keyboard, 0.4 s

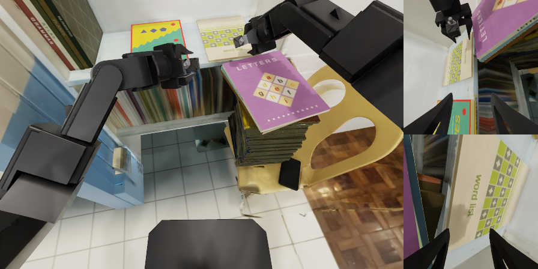R 160 388 587, -29 76 58, -34 -65 68, 50. L -34 335 418, 64 40 66, 12 79 -60, 50. Base. Camera 445, -1 87 50, 100 1 0

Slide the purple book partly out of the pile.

R> a1 f6 s2 L> r3 s2
